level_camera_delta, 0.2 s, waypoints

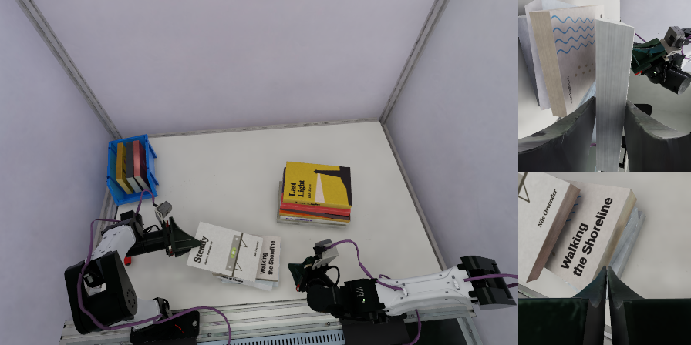R 77 867 231, -52 35 78, 82 48 33, 0. L -205 833 289, 92 23 31, 26 -96 -6, 23. Camera 976, -2 84 54, 100 2 0

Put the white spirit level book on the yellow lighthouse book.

R500500500 L502484500498498492477
